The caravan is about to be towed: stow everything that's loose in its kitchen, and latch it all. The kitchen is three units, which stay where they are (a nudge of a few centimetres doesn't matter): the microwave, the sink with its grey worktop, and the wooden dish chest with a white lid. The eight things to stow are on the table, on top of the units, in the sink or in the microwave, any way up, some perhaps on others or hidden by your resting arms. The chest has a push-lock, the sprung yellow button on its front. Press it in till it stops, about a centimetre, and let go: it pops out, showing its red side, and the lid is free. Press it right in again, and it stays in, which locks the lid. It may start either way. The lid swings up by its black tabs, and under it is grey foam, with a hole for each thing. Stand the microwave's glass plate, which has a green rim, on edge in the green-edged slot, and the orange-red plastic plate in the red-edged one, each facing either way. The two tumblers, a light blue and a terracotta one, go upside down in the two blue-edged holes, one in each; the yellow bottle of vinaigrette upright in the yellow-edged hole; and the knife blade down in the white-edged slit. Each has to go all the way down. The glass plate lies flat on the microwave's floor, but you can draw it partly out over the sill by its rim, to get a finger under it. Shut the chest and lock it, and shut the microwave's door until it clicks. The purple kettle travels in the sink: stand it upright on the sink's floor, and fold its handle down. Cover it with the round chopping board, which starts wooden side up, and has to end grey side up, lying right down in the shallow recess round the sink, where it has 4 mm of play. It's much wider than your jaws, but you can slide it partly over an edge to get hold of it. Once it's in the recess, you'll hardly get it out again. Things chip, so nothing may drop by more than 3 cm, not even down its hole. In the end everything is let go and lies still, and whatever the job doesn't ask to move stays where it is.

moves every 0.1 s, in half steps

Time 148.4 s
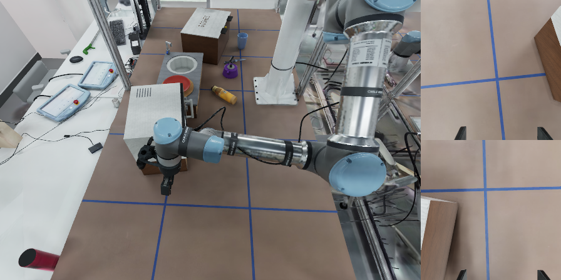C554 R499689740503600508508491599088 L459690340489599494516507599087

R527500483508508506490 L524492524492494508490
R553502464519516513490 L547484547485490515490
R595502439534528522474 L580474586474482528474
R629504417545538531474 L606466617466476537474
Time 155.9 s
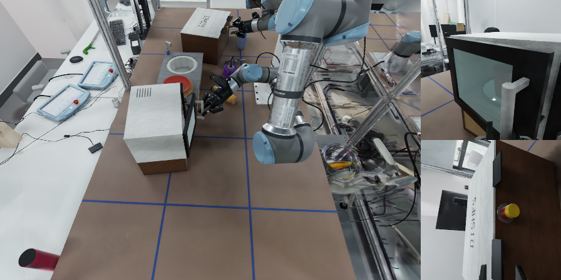C554 R532692624423540549541591490040 L487696434426533442438500579024

R492496492 L632496434485544524500
R495498496 L630494424484548526500
R496498498 L620494415486548527500
L613494408486550527500
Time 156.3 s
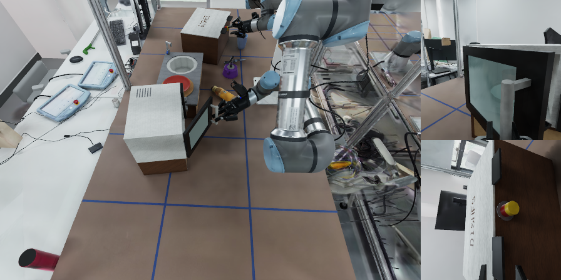C554 R531692623423541549541591488040 L503695425413521455454500589024

L600494402488548527500
L588494399491546526500
L576492392492546527500
L569492388492546527500
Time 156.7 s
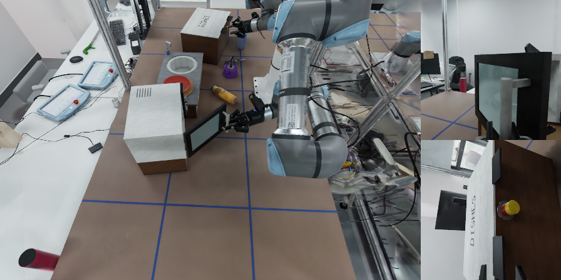C554 R531692623423541549540591488040 L514695412405508471471499596024

L559492377494546528500
L551492369493548530500
L539492362495548531500
L529490355497550531500
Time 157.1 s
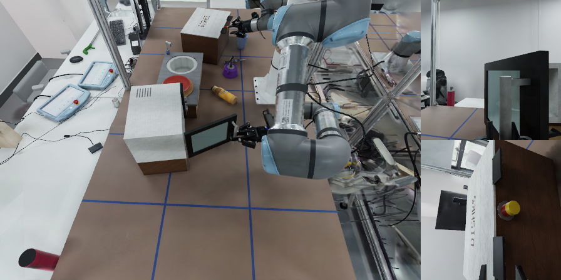C554 R531692624423541549540591488040 L521695397401496489489500599024

L514490353499550532500
L504490351502550531500
L495490362502546529500
L490490375503542528500
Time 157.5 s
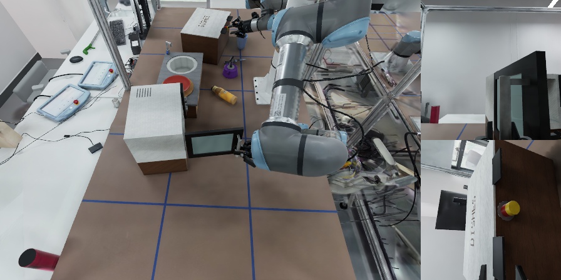C554 R531692624423541549540591489040 L522694379402482509509499600024

L489492410503530519500
L493494442501520512500
L495494467499512506500
L497496483501506503500
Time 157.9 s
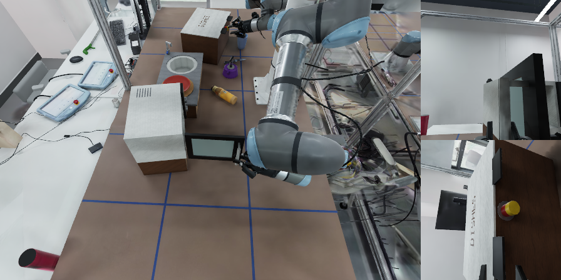C554 R531692624423541549540591489040 L522694371405476518519499598024

L497498492
L498498495
hold
hold
